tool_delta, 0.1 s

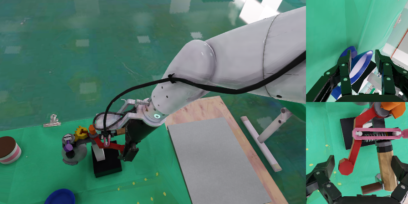R -65 556 304, -39 91 16, -10 -21 97, 96. L -305 709 106, -6 56 83, -41 -77 49, 43. Camera 763, 6 75 65, 100 -7 0

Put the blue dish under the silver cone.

R500500500500500500499 L488500498497501519499
